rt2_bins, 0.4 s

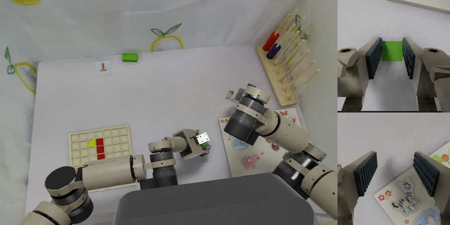R 415 -260 73, 28 -20 -94, -58 -81 0, 44. L 300 -120 18, 14 -50 -85, -97 -26 0, 25. Camera 133 30 904, 32 -4 -95, -13 -99 0

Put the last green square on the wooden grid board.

0 128 128 128 128 128 128 102 127 128 130 129 128 128 190
